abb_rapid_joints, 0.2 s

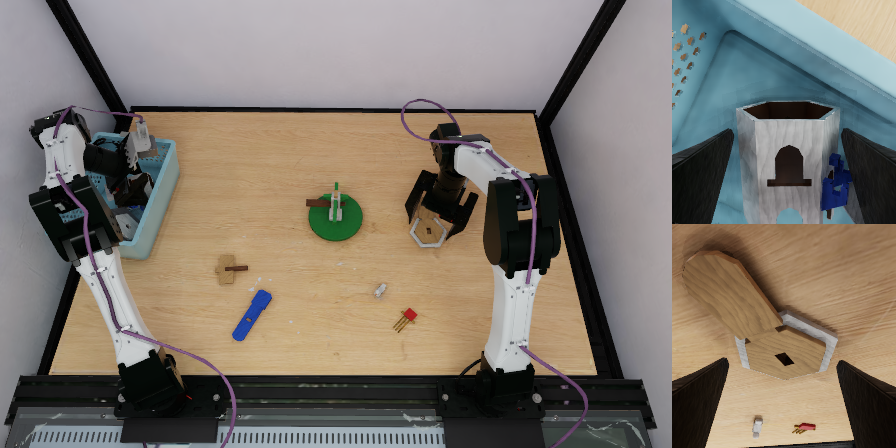R joints 8 126 94 -56 0 35, 385 -230 24, 3 1 -100, -46 -89 -2, 88. L joints 26 149 136 -80 38 94, 475 450 50, 24 -56 -79, -92 -38 0, 88. Camera -152 0 963, 50 -1 -87, 0 -100 1
T_ROB_R: MoveAbsJ [8.3,126.5,93.7,-56.1,-0.1,35.4], vmax, fine, tool0;
T_ROB_R: g_MoveTo 88.4;
T_ROB_L: MoveAbsJ [25.8,149.5,136.3,-79.8,38.1,94.0], vmax, fine, tool0;
T_ROB_L: g_MoveTo 88.4;

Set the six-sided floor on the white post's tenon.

T_ROB_R: MoveAbsJ [8.7,128.8,93.9,-55.5,0.7,35.8], vmax, fine, tool0;
T_ROB_R: g_MoveTo 88.5;
T_ROB_L: MoveAbsJ [25.8,149.5,135.6,-79.1,38.8,93.8], vmax, fine, tool0;
T_ROB_L: g_MoveTo 88.5;
